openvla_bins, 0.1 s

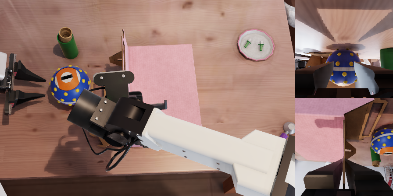R -45 2 767, 2 -30 96, -100 8 5, 3. L -282 -27 921, 88 13 45, -7 -92 40, 41. Camera 885, 0 -39 -92

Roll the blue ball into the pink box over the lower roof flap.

126 128 128 128 128 128 0 128 128 128 128 128 128 121
